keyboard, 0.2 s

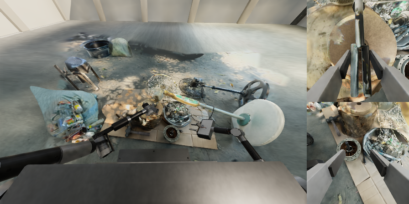R 335 738 299, -58 71 41, 58 0 82, 45. L -4 791 519, 20 87 44, 88 3 -47, 31. Base. Camera 1085, 0 79 62, 100 1 0

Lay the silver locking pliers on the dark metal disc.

R> x1 L> f4 w1 x31
